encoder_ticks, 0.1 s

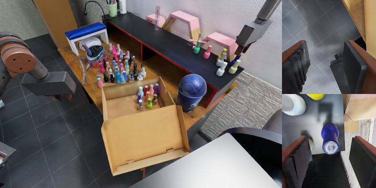R joints -17 -9 33 -81 92 106 -10, 487 -770 265, 1 0 -100, 10 -100 1, 40. L joints -145 -95 137 -91 -36 119 -52, 617 112 204, 16 -7 -98, -36 -93 0, 33. Torso joints 542. Base. Head -25 50. Camera 146 -35 659, 58 -27 -76, -43 -90 0
1857,1947,2419,1124,3092,3252,1934,40,401,968,3608,1011,1638,3407,1456,33,542,0,0,2048,1764,2616

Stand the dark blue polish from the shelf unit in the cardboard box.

1847,1946,2394,1121,3096,3223,1942,27,401,968,3608,1011,1638,3407,1456,33,542,0,0,2048,1765,2616
